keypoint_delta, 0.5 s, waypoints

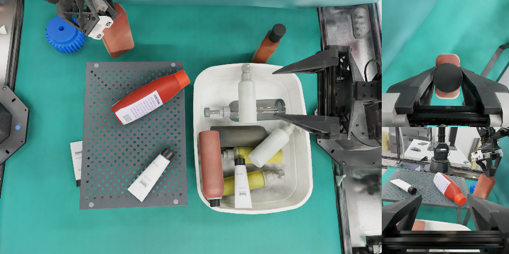R 175 407 134, -100 5 1, 1 -16 99, 65. L -148 488 339, 46 82 34, 59 1 -81, 30. Camera 691, 5 98 18, 100 -5 0

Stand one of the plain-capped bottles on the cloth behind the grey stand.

R500500500500500499500500499 L512507508490494528526494480
